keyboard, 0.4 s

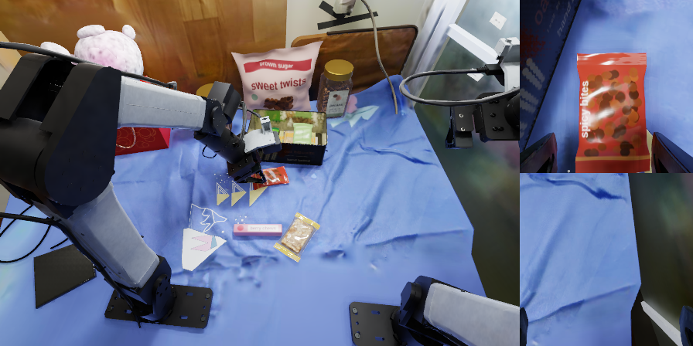R 337 304 280, 16 92 37, 98 -11 -16, 97. L -29 502 394, 52 85 9, 19 -1 -98, 61. Camera 542, -4 79 61, 100 5 0

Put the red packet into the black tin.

L> d1 w1 x1
